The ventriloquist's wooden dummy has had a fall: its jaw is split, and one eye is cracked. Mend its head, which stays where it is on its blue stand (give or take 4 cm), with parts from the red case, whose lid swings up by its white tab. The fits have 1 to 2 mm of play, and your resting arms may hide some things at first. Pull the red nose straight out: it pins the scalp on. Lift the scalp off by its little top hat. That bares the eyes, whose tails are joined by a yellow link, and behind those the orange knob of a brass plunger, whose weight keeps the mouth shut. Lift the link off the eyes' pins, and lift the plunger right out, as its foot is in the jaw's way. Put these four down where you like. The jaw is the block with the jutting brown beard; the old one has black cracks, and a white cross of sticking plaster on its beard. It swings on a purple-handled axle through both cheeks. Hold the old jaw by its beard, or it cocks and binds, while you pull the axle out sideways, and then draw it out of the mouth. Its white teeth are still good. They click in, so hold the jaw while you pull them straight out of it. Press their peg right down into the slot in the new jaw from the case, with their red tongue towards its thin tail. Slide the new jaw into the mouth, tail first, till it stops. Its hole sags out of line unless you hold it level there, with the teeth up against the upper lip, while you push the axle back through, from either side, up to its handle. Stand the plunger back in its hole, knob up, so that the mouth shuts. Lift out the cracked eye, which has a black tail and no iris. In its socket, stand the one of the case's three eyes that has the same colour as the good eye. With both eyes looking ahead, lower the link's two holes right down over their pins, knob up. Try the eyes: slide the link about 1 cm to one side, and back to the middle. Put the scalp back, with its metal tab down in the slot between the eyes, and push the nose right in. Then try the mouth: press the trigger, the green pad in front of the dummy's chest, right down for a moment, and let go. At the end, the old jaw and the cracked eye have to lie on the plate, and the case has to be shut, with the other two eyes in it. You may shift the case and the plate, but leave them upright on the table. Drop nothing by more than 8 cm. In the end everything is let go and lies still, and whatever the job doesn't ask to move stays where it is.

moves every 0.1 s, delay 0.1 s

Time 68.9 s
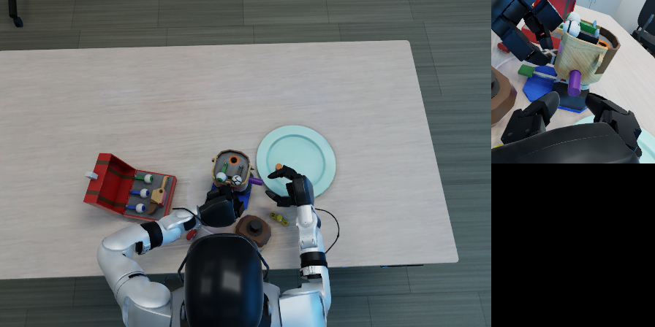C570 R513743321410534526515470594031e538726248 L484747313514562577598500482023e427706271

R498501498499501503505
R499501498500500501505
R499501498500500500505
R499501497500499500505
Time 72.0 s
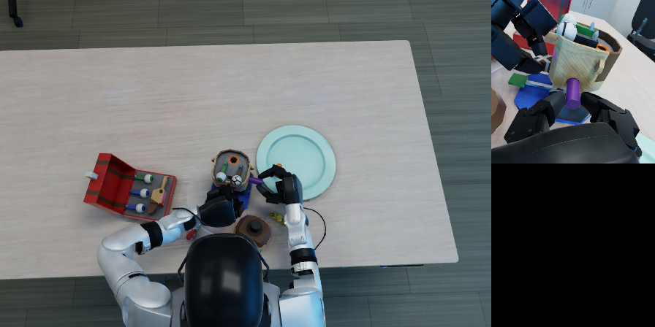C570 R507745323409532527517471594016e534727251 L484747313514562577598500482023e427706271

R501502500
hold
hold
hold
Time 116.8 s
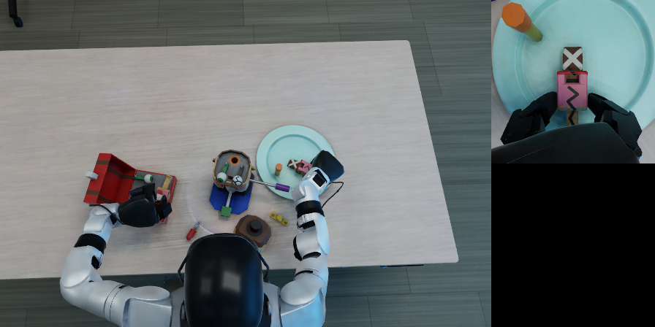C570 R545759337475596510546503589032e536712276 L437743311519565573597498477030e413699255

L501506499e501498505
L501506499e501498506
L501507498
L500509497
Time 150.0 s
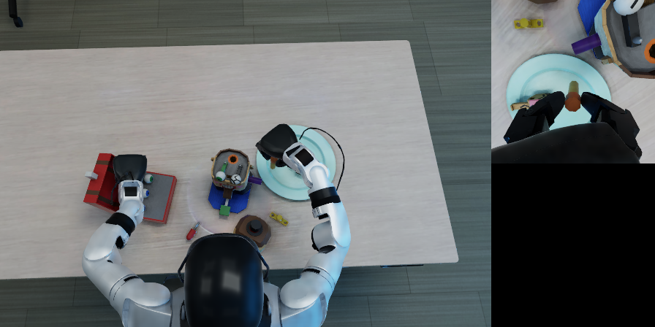C570 R513727335504600497414505551018e543699282 L419754329480598506511496599007e421702267

R467445501501485502490
R464447501501485502490
R464463501500487502490
R464478500500489501490
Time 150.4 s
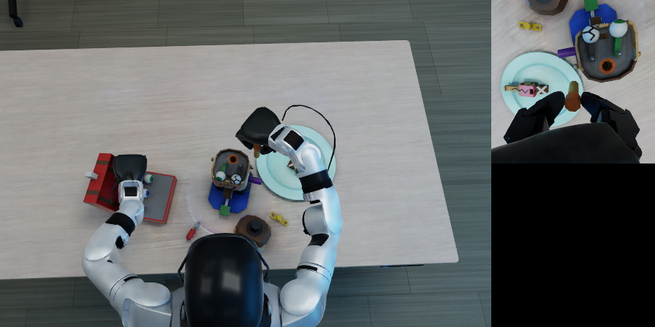C570 R500709336504600498406504535018e536691287 L419754329480598506511496599007e421702267

R473489501500492501490
R479499502501493501490
R483505503502494501490
R484508502502495501490
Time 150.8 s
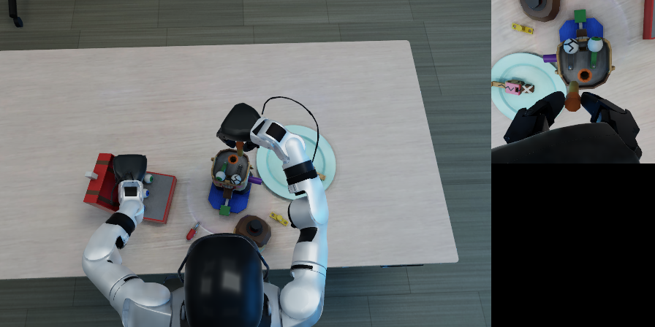C570 R491710335504600497403505525018e529687290 L419754329480598506511496599007e421702267

R489503503502497501490
R493503503502497501490
R496503503503498501490
R498504502503498501490
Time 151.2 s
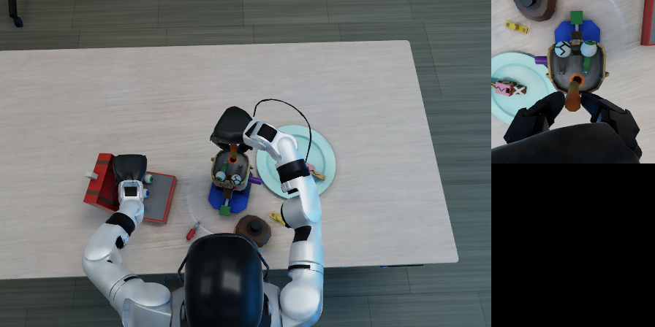C570 R488713335505600496403505522018e526687290 L419754329480598506511496599007e421702267

R497503502503499502490
R498503502
R498503502502499502490
R497503502502498501490
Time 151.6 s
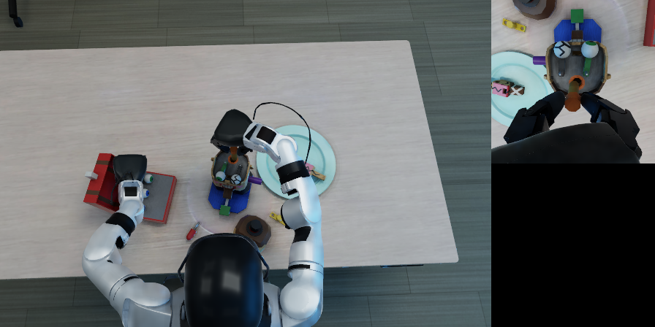C570 R488716335504600497402505521018e526688290 L419754329480598506511496599007e421702267

R497501502
R497497502
R497493503503499502490
R497493503503499502490
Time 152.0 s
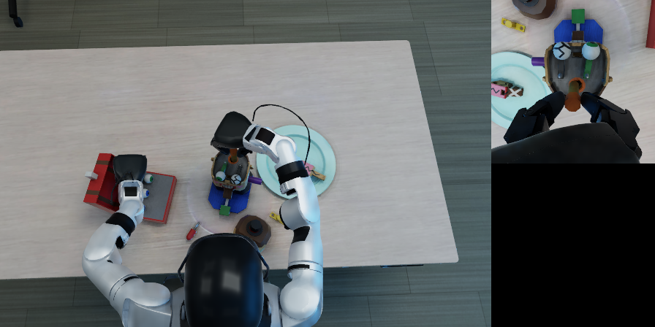C570 R488718335505600497402505520018e525688290 L419754329480598506511496599007e421702267

R497493503502499502490
R497493502
R498495501
R499497501
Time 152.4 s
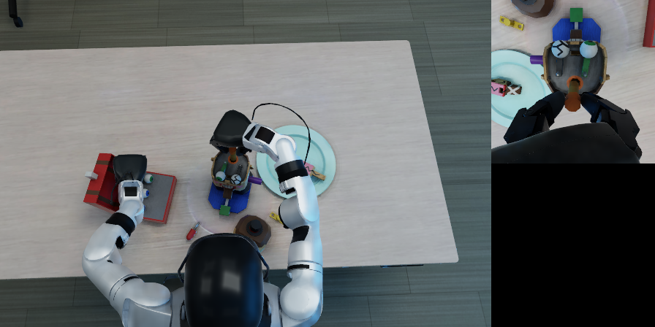C570 R488717335504600498402504519018e525688290 L419754329480598506511496599007e421702267

R500498501
hold
hold
hold
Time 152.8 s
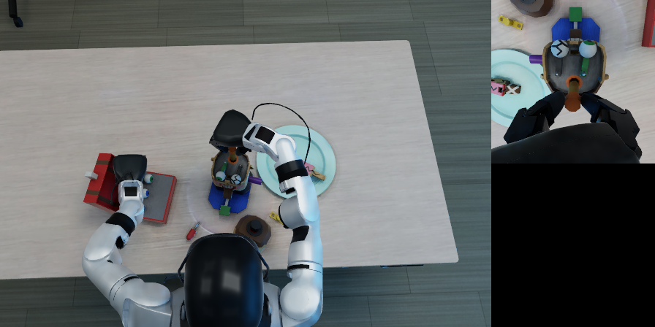C570 R488716336503600498402503519018e525688290 L419754329480598506511496599007e421702267

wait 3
R501500498500502500490
R502500497
R501502497
R499505499
R500506499
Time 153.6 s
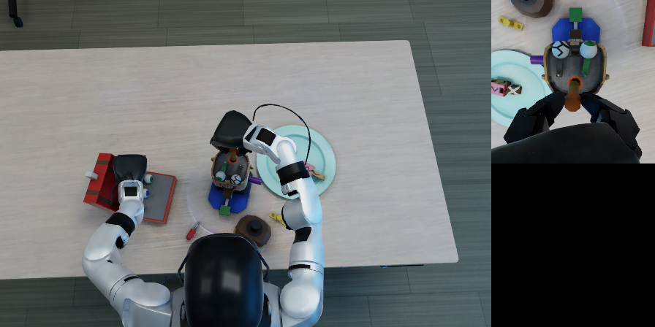C570 R488716335503600499402503520018e527689290 L419754329480598506511496599007e421702267

R500506500
R500507499
R501508499
R500509499
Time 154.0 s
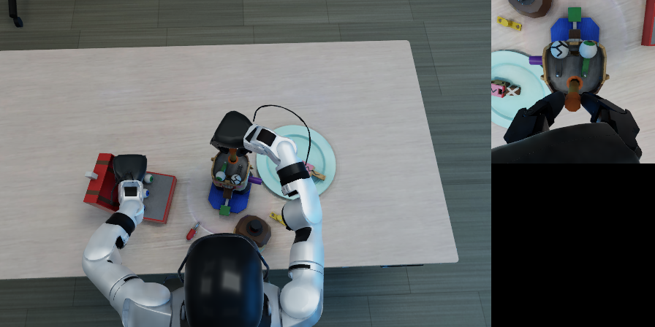C570 R488717335502600499402502521018e527690290 L419754329480598506511496599007e421702267

R500510500
R499511500
R499511499
R499511499
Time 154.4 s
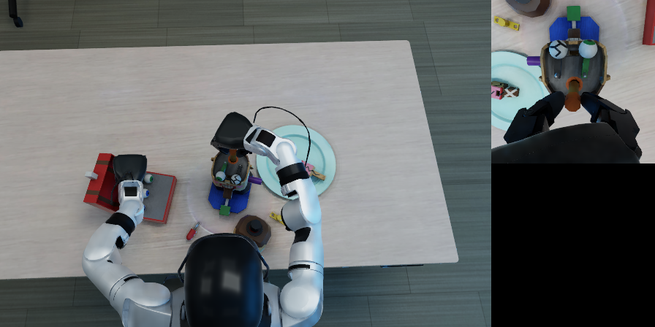C570 R488719335502600499402502521018e526690290 L419754329480598506511496599007e421702267

R500512499
R500512499
R500512499
R500513499
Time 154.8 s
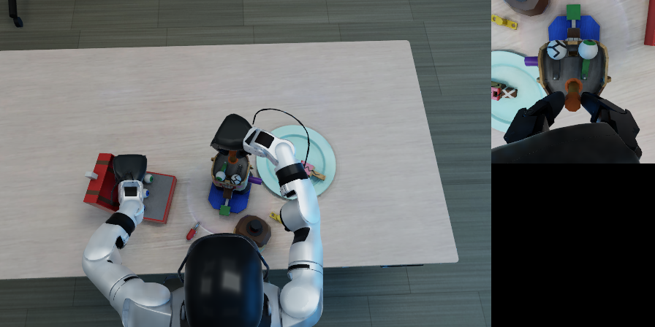C570 R488722336502600499402502521018e526691290 L419754329480598506511496599007e421702267

R500512499
R500512498
R500513498
R500512498
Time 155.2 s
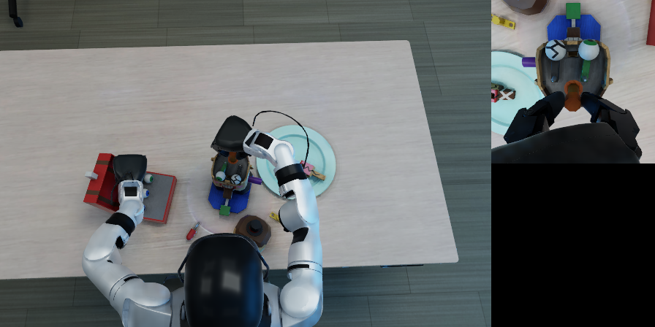C570 R488725336502600499402502521018e525691290 L419754329480598506511496599007e421702267

R500512499
R500513498
R500511498
R500507498
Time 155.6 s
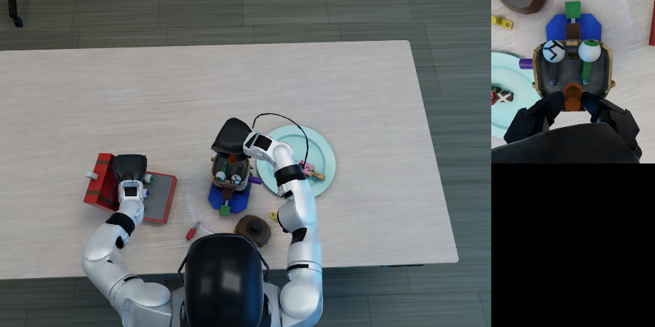C570 R488727336502600499402502521018e525692289 L419754329480598506511496599007e421702267

R500506498
R500505498
R500505498
R500505498
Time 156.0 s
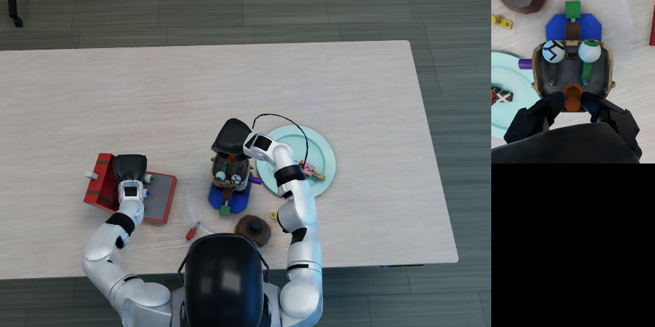C570 R488728336502600499402502521018e524692289 L419754329480598506511496599007e421702267

R500504499
R500503499
hold
hold
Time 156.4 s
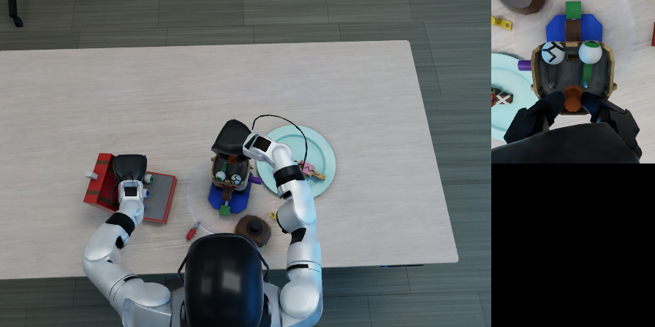C570 R488729336503600498402503521018e524692289 L419754329480598506511496599007e421702267

hold
R500499500500500500517
R500499500500500501517
R500500500500500501514
R500500500500501501510
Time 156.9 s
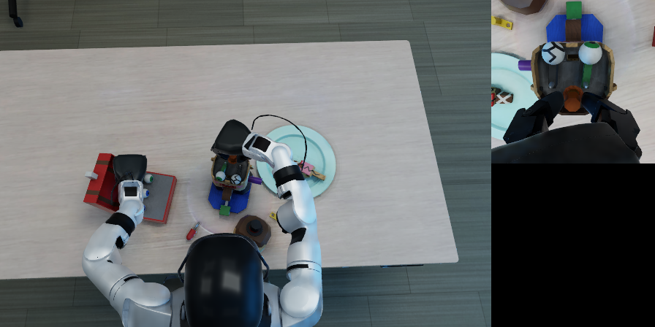C570 R488729335503600499402504521022e524692289 L419754329480598506511496599007e421702267

R501500500500501501508
R500499500500501501507
R501498501500501500506
R500499501500501500506
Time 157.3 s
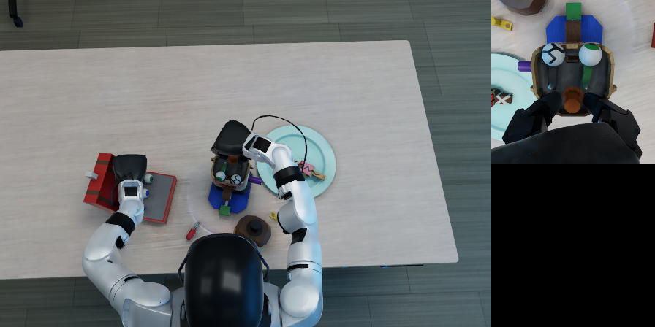C570 R487729335503600498402503521025e525693289 L419754329480598506511496599007e421702267

R501492501500500500505
R500483501500500500505
R501474499501501500500
R502469497503502500500
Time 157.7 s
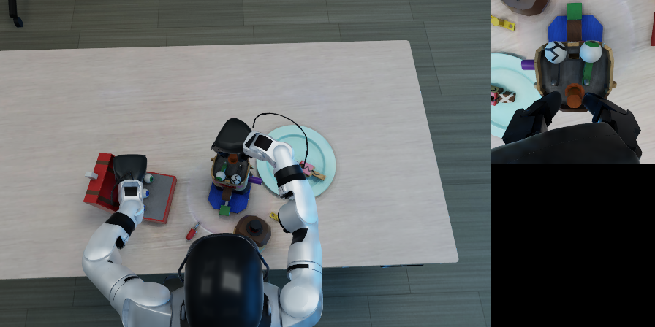C570 R488724335504600498402504522025e527693289 L419754329480598506511496599007e421702267

R504478491505503500495
R505489487505503499495
R502494489504502500500
R500496491504501500489
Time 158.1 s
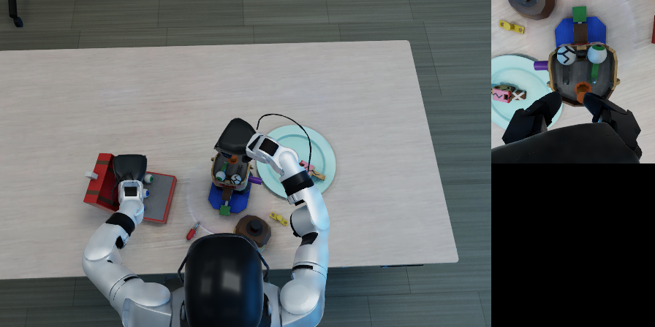C570 R491720332505600502403504525025e533697287 L419754329480598506511496599007e421702267

R501501493503502500489
R503503493503502500492
R503503495503502500500
R503503495503502499500
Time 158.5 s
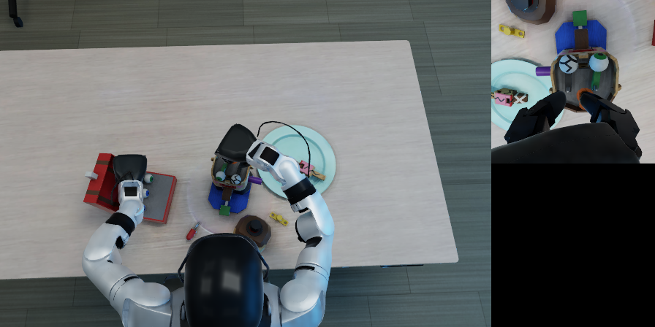C570 R491721329504600505404503527015e536700285 L419754329480598506511496599007e421702267

R503503495503502499500
R503502496503502499500
R503501498
R502500500
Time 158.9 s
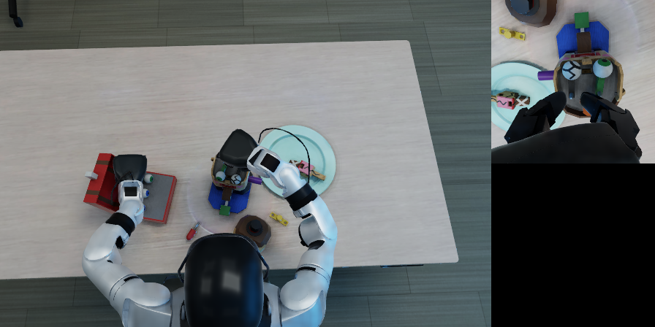C570 R491722327505600507404503528015e537702283 L419754329480598506511496599007e421702267

R502500501
R502500501
R502500501
R502500501
R502500501
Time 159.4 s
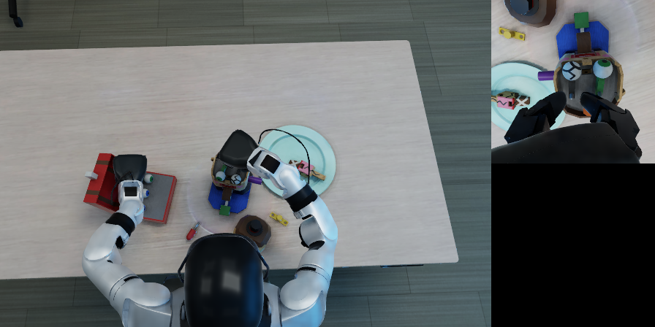C570 R492722327505600507404503528015e538702283 L419754329480598506511496599007e421702267

hold
hold
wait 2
R500503500500497500500
R499507500500495500500
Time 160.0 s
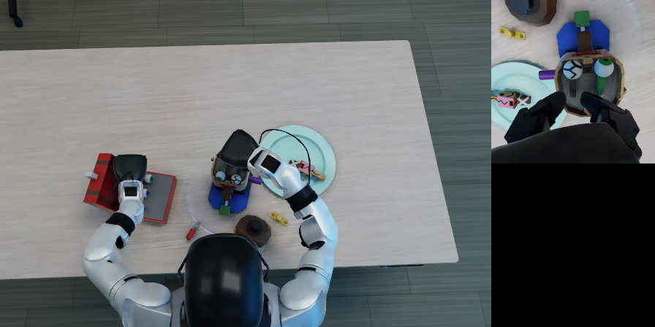C570 R492722327505600507404503528015e538702283 L419754329480598506511496599007e421702267

R499512500500495500500
R499513500500497500500
R498512500
R498509499
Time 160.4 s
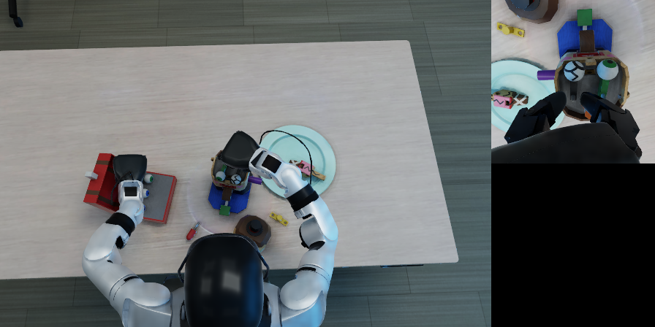C570 R493726328505600508403503525015e538703282 L419754329480598506511496599007e421702267

R497508499
R497509498
R497509499
R497508499
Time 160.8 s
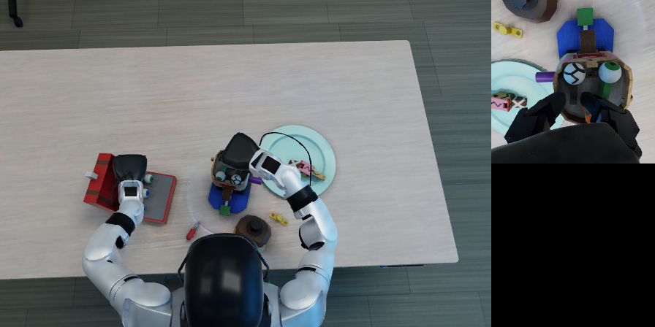C570 R493729328505600508403503525015e538703282 L419754329480598506511496599007e421702267

R497507499
R497505498499499500487
R497504498499499500487
R497502498499499500493
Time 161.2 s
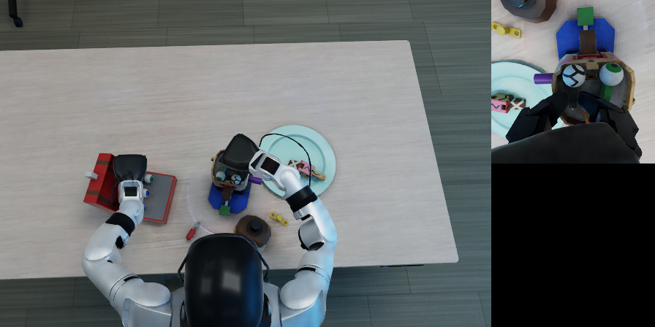C570 R492730328505600508403503525007e537704282 L419754329480598506511496599007e421702267

R497502498
R498502498
R497502498
R498502498
R498502498
R498502498
R498502498
R498502498
R499502498
R499502499
R499502498
R499495498 L501492499
R498488498 L501484499
R498478498 L502473500
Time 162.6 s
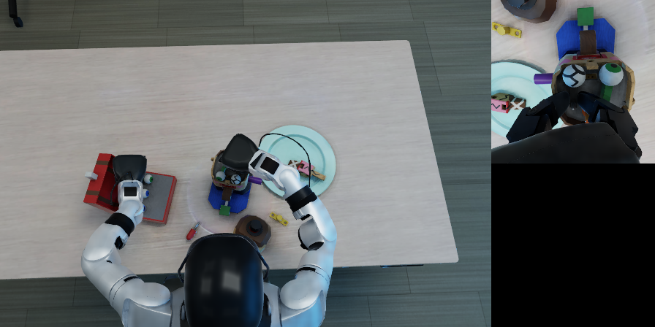C570 R492729328506600507403504526007e537703282 L419753327480598503511499599007e420700266

R498470499 L502464504
R507466501 L510462506504504500496
R516465503 L520463509506510500496
R529477505501504501496 L526467509507515501496
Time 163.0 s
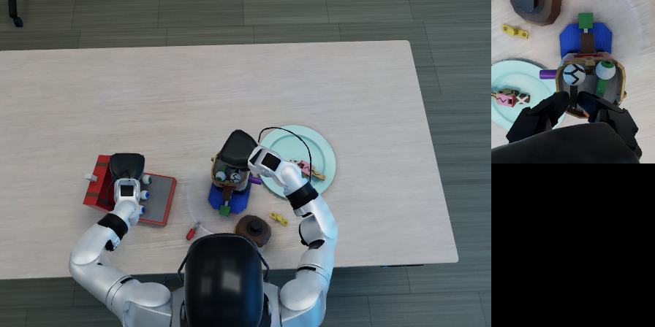C570 R494720328507600506403505525007e539701283 L422744326481598502515501599007e416695265

R535489506501507502496 L527469508507517501496
R533496505501508502496 L524474507506516501496
R529506505501510503496 L523476508506515501496
R528515506501512503496 L523477508506514501496
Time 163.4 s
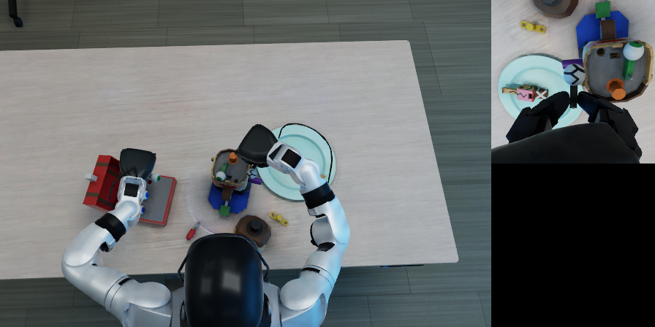C570 R505720329506600504406504533007e544700281 L430739326480598507533500595007e415692264

R532520508501514502496 L524476507507515501496
R524512508502511501496 L518479507506511501496
R522515508501511501496 L518479507506511500496
R523521507501512501496 L520478507506512500496
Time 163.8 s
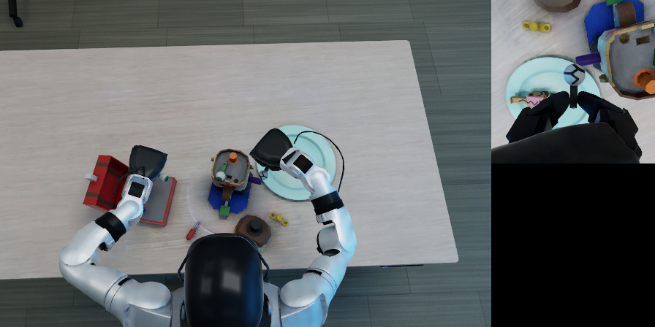C570 R512727330505600503410503544007e548703277 L436735326481598511546499589007e415690265

R528528507500515501496 L524477507507515500496
R522518507501512500496 L518480507506511500496
R520519507502512500496 L518480506506511500496
R520525507502512500496 L520478506506512501496
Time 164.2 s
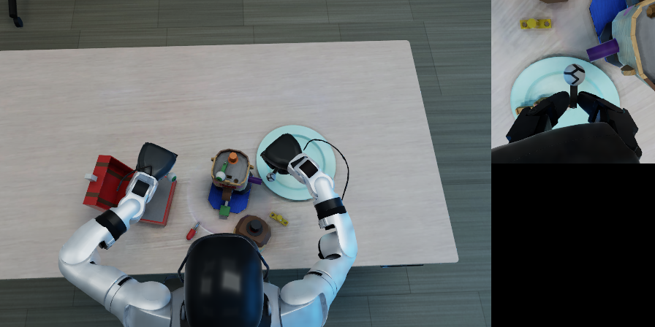C570 R520738332504600500418503558007e548706274 L443731326482597516559498580007e415688266

R523532506501514501496 L524476506507515501496
R518522506501511500496 L518480506506511500496
R515525504500511500496 L521479505506513499496
R514530504500511500496 L526476505506516499496
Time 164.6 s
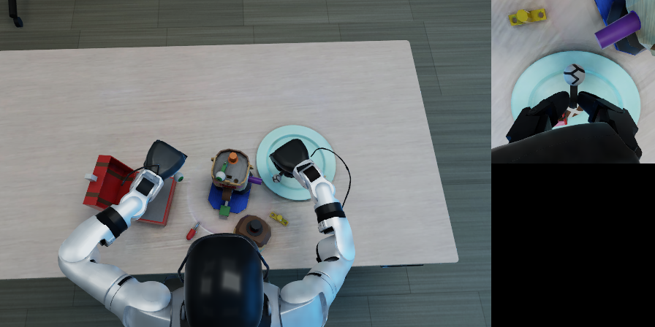C570 R524747333502600500426502567007e547708273 L448728326483597519569498572007e415687267

R513530502499511500496 L526476506506515500496
R511521502500507498496 L529475504506517500496
R507514501501503498496 L532473504507520500496
R505510501 L537472503507523500496
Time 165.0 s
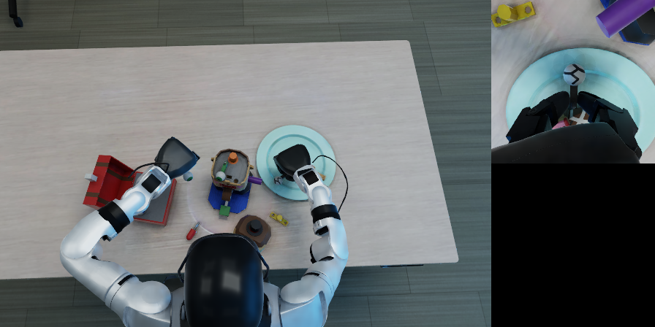C570 R527756333502600499432502573007e544710273 L458723326487596525583497556007e417685270

R504507501 L538473503506523500496
R503506500 L539476502506523499496
R502505499 L539478502506523499496
R502504499 L540483502506523499496
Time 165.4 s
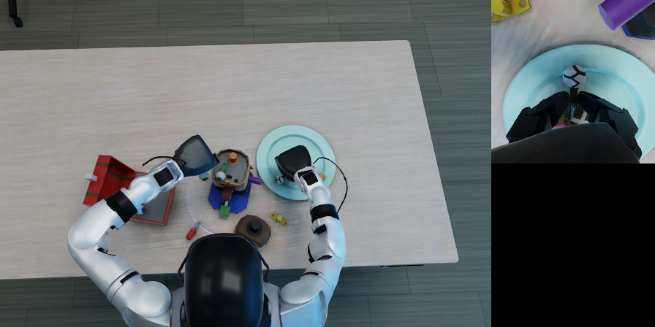C570 R528757334502600500433501574007e543710274 L471718325493595530595497530007e422683276

R501503499 L540485502506523499496
R501502499 L539490502505522499496
R501501499 L535492503505520499496e525501515
L525493504505514499496e519502511
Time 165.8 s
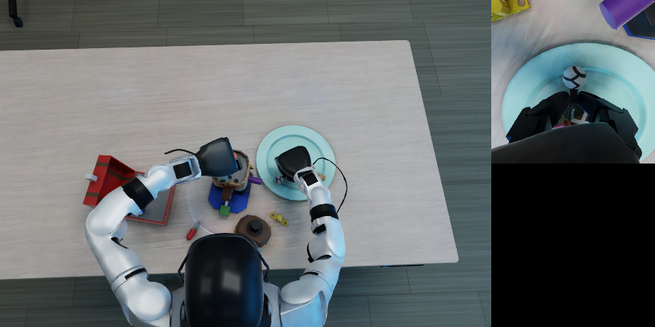C570 R528758334502600500433502574007e543710274 L484718324500594533600499502007e430683281

L519494505505512498496
L516495505505510497496
L516496504504510497496
L512494504504507497496
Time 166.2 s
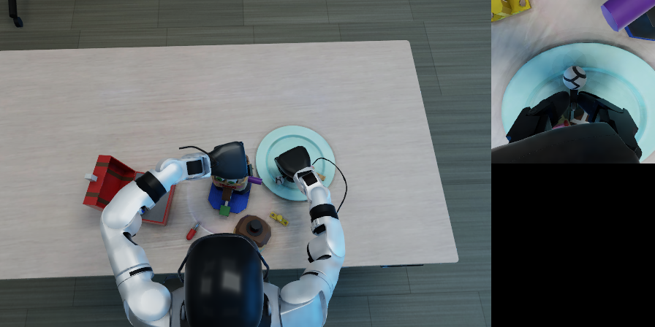C570 R528758334503600500433502574007e543710274 L489722325504594534599500489007e435685284

L509494505503505497496
L507494505503503496496
L507494504503502496496
L506494504504501496496
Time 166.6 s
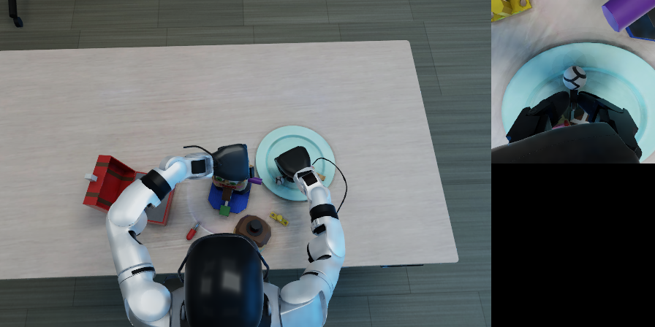C570 R528758333503600500432503574007e543710274 L490724325505594534599501485007e437686285

L506496504503501496496
L506495504503501496496
L507492504503501496496
L506491503503501496496
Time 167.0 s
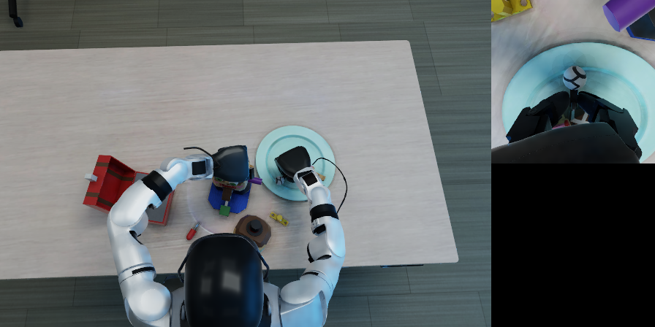C570 R528758333503600499432503574007e543710274 L490726325505593535599500484007e437687285

L506490503502501496496
L506490503502501496496
L506490503502501497496
L506490503502501497496
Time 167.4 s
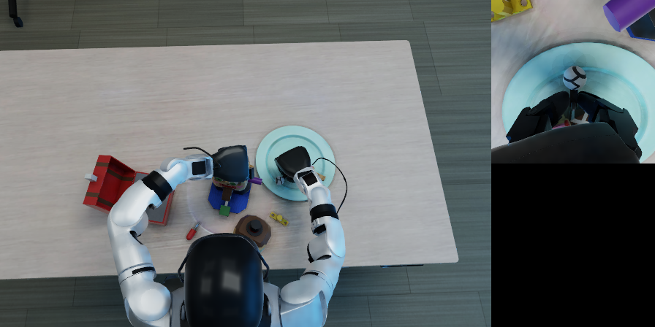C570 R528758333503600499432503574007e543710274 L490726325506593535599500484007e438687285

L505490503502500497496
L504492502
L503494502
L502495501
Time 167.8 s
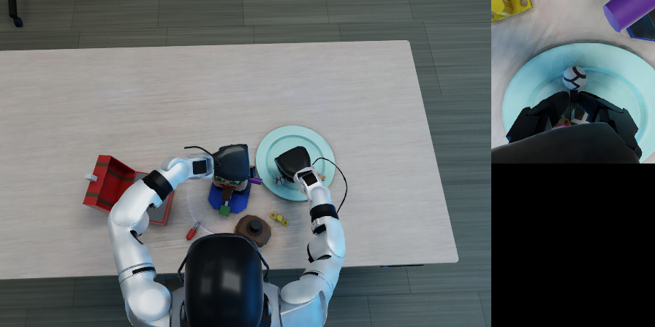C570 R528758333503600499432503574007e543710274 L491724326507593537599499484007e438686285

L501497500
hold
hold
hold
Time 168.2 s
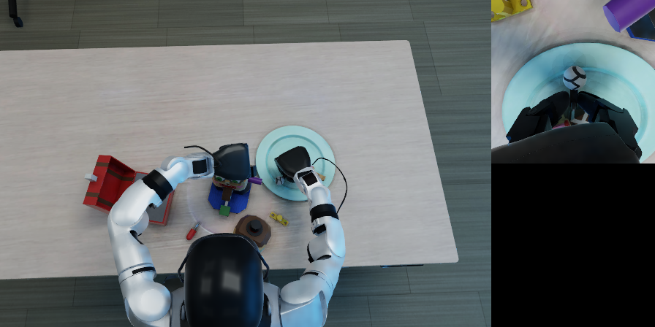C570 R528758333503600499432503574007e543710274 L491723326508593537599498484007e437686285

hold
L499501499504501500496
L499502497507503500496
L499505498506503500496
L500508499503502500496
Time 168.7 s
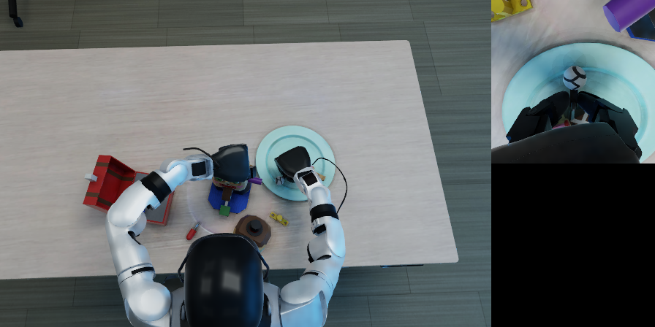C570 R528758333503600499432503574007e543710274 L491723325509590542598498482007e436687285

L500509500
L499509500
L499508500
L498509500
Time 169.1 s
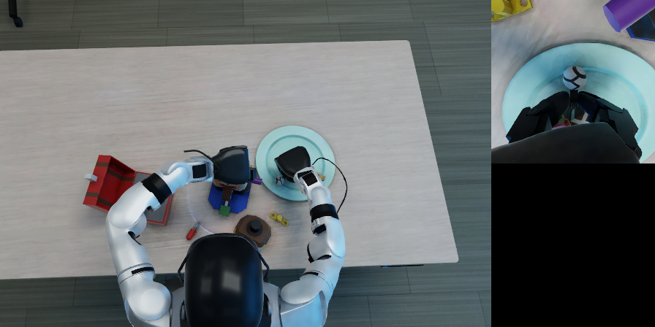C570 R528758333503600499432503574007e543710274 L492725326510590542598497482007e436687285

L499509500
L499509500
L499508501
L498508500
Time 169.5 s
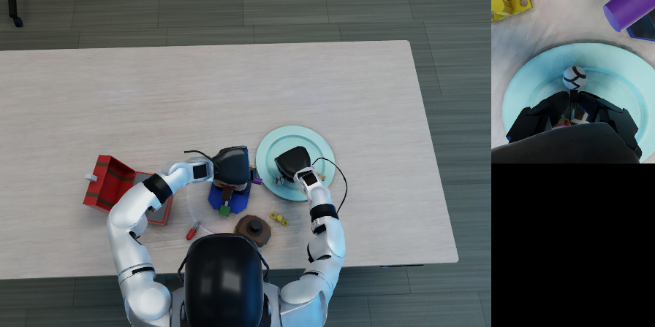C570 R528758333503600499432503574007e543710274 L492726326511590542598497482007e437688285

L500500500500500500496
L500500500
hold
hold
